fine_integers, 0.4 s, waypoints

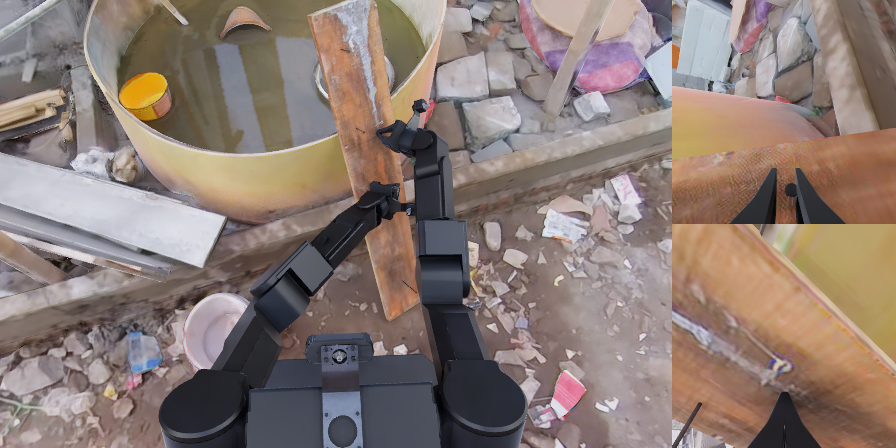R 700 -125 629, 60 64 -48, 7 -64 -77, 0. L 613 -175 491, 70 -58 -42, -54 -5 -84, 11. Camera -8 3 1603, 42 0 -91, -3 -100 -1
70036,-12496,62885,-21464,2652,-7569,0,61309,-17458,49060,-14526,19693,-15195,1129

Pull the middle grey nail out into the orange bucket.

70145,-12198,62505,-21514,2689,-7383,0,60762,-18526,49664,-14395,19763,-15467,0
